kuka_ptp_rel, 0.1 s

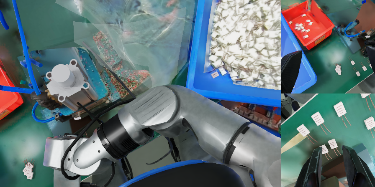R joints -78 18 93 23 -13 38 69, 157 131 29, 6 1 -100, 43 90 4, 25. L joints 23 41 73 -48 -17 74 -81, 161 285 205, 75 -30 -59, -34 -94 4, 82. Camera 103 12 747, 17 -6 -98, -34 -94 0

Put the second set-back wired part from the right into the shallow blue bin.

R: PTP_REL {A1 0.34, A2 0.42, A3 0.20, A4 1.16, A5 0.04, A6 -0.72, A7 -0.35}
R: GRIP(25.6)
